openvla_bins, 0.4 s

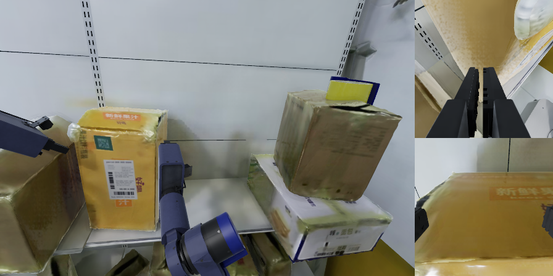R -108 55 523, -24 -41 88, -10 91 39, 82. L -364 27 493, 43 40 81, 78 28 -55, 3. Base. Head -11 24. Camera 538, 6 -91 -40

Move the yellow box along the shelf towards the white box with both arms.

124 115 156 128 128 128 255 125 117 166 128 128 128 5 128 128 128 128 128
